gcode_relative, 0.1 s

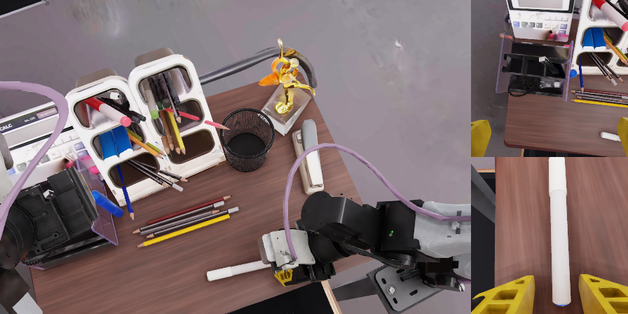R 123 7 17, 13 68 -72, 97 -22 -3, 33. L 272 275 306, 46 0 -89, 1 -100 1, 94. Camera 72 113 793, 31 -15 -94, -43 -90 0

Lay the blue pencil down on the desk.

T1 G91 G1 X5.5 Y1.9 Z15.8 A1.4 B1.0 C-3.7 S36.0
